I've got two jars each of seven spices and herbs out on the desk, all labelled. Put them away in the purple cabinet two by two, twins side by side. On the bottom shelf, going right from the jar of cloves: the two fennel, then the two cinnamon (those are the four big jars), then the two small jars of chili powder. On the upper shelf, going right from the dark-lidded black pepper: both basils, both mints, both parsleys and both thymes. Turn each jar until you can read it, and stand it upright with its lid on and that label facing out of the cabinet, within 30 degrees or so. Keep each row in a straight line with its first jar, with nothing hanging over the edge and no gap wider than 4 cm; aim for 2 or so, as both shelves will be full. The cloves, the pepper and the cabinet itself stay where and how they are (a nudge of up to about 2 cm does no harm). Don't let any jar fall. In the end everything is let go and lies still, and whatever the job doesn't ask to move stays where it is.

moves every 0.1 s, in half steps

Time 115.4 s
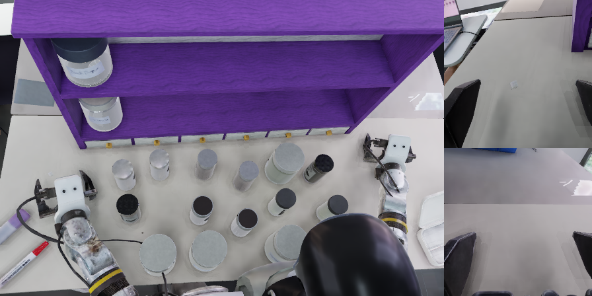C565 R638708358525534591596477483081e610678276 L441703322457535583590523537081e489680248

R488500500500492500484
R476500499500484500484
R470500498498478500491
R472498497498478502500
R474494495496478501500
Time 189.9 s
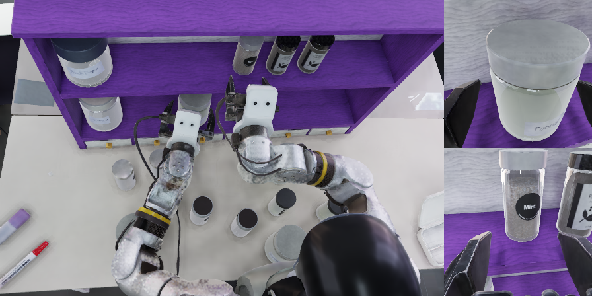C565 R532644350497512599600498503055e580651305 L511681358514519597599500485081e487673270

R502518450510490501500 L498488482
R511520447512484501500 L499486480
R506522452510482501500 L498488484
R498528453506470501500e535552474 L499484478
R497536457502460500500e550552470 L496482469
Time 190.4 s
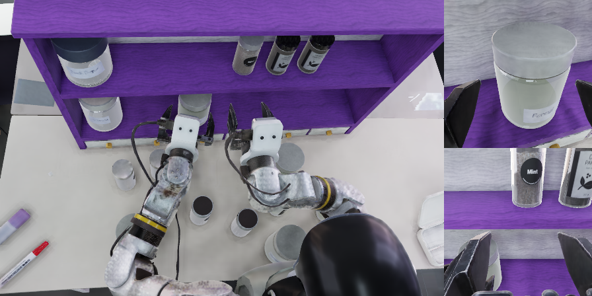C565 R533651341483509598598498517055e584664300 L510679354514519597599500485081e484672266

R505532460500454500500 L494474455
R509516461502452502500 L493464447
R505510458502450502500 L490466434502504498500
R505508458500452504500 L485470428502506498500
R502500466499464506500 L487474444502506496500
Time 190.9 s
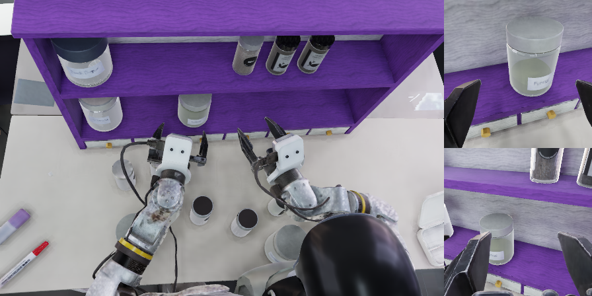C565 R537656334453509588588496547055e602668294 L506676340515521597599501485081e478669254

R504498468499466506500 L484478448506508497500
R508500467499466506500 L475494440504508497500
R514500469500468504500 L471496440504508499500
R512496465500466504500 L473492440506510499500
R517494464500464504500 L470490438508512499500
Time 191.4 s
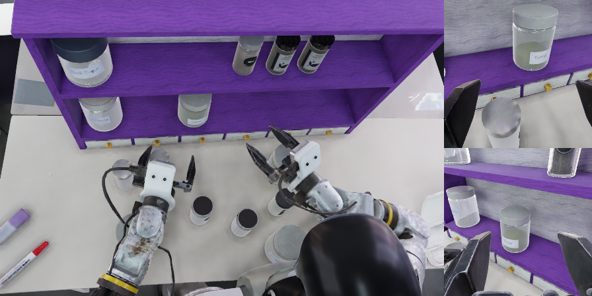C565 R541657328434510575575497566055e615665286 L501677326521522595598497479081e476662239

R516496466500468504500 L471494440506510501500
R517494464499466506500 L469486442508510501500
R519496460499464506500 L468490435506510503500
R523496463500468504500 L467492439506510503500
R527494459501470504500 L465490439508508503500
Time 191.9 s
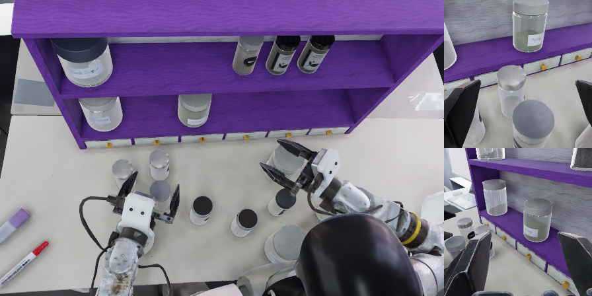C565 R546658320418510556556499583055e626659276 L494677312528519594596498472081e479655224

R530500453500468502500 L466496433504510502500
R530500455500470502500 L468500435504508502500
R535502450502470502500 L470508436502512502500
R541508443500468500500 L470514434502512500500
R544512441500470498500 L470520432500512502500
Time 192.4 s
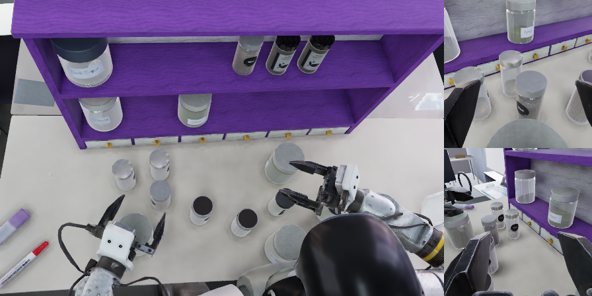C565 R554662309407513536536501593055e632650263 L489678298537517591593499462081e484653216

R543508443504474499500 L473524440500508502500
R545516443504480497500 L476528449498506502500
R548522439503482494500e504464450 L478532451496506500500
R533510460506486497500e502474470 L482526464
R529522465504492499500 L486522470
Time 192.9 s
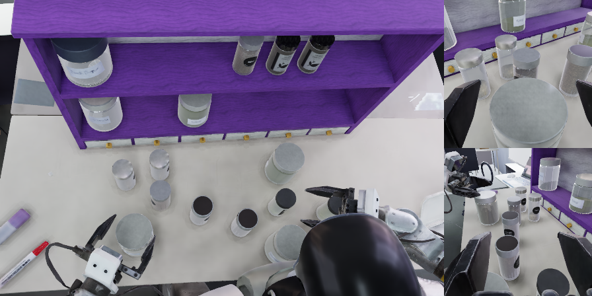C565 R563666297404515523523499597055e633643253 L486682290543516589590501456081e486655214

R531540464 L487520474
R538560452496500498500 L487520474
R527546461 L489518478496498500500
R523550463496500498500 L489518478
R523560461496504500500 L489520476
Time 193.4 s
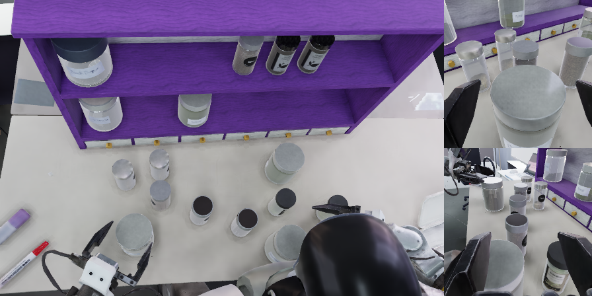C565 R570675291404516523523496597055e631648245 L484684287544516588590501455081e487657214

R528570457494506499500 L487522474
R521556462492504497500 L491518477
R516548466492504499500 L487524472494498499500
R514542469494504501500 L486528468494500499500
R514542471494504501500 L482532466494498499500
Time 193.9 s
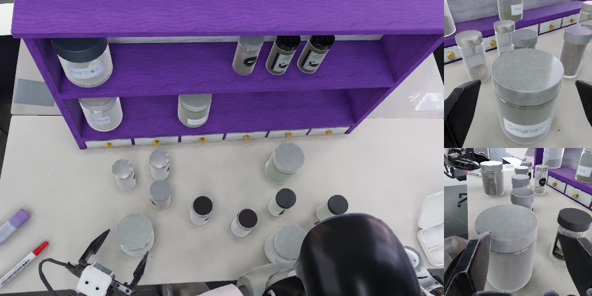C565 R574686286405517527526495596055e628654239 L482688283545516588589501454081e488659215

R511536473494502501500 L484528468494496497500
R507530475492504501500 L487522472494496497500
R507524479492504501500 L489518474494496497500
R505520478494502501500 L489516476494496499500
R505520478494502501500 L491516477494496497500
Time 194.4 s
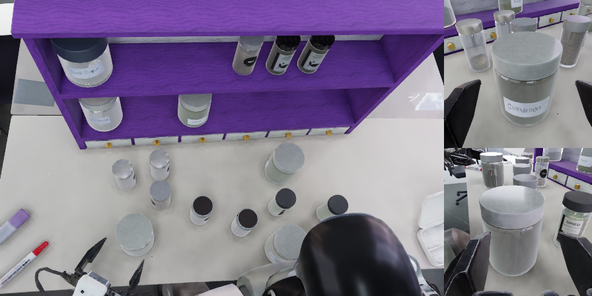C565 R575691283406518528528495596055e626657237 L481691280545517588589501454081e489661215

R504518480494502501500 L491516479
R504518480494502501500 L491516479
R504514482494502501500 L492514481
R502508482494502503500 L494510483
R500504484492502503500 L496508485
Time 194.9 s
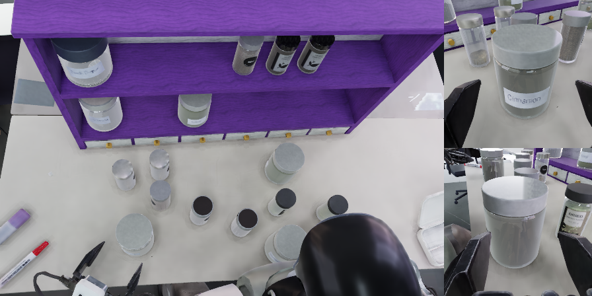C565 R576693282406518529528495596055e625659236 L480692279545517588589500454081e489663216

R498502486492502503500 L496506487
R500502486492502503500 L496506487
R498502486494502503500 L496506487
R499502490 L497506490
R499500496 L499504494
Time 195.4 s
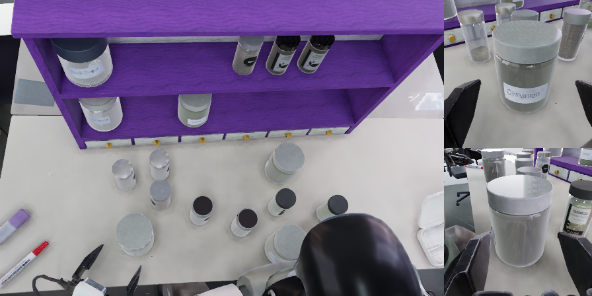C565 R576694281406518529529498596055e625658236 L480693277544517588589499455081e490662216

L499502496
hold
hold
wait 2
L510504517
L518508536
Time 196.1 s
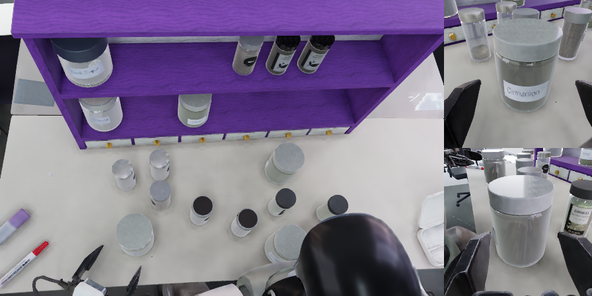C565 R576694281406517529529498596055e625658235 L480693278543518588590499456081e490662216

L526512548
L527512546
L524512537
L520510531
L517506526
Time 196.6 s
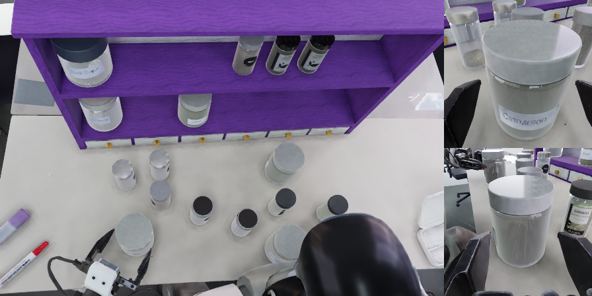C565 R576694281406517529529498596055e625658235 L484696286543518588590498456081e489665218

L515504522
L514504520
L512502520
L512502520
L512502520
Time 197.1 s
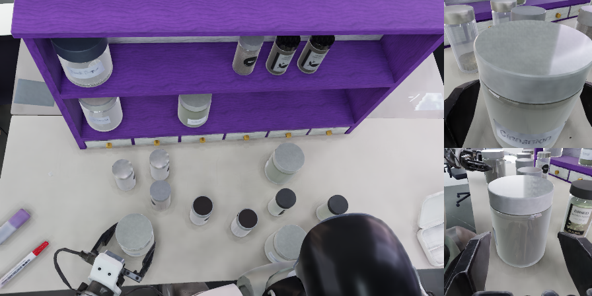C565 R576694281406517529529498596055e625658235 L486697290543518588590498456081e489666219

L510500513
L509500507
L505498505
L505498505
L505498505
L505498505
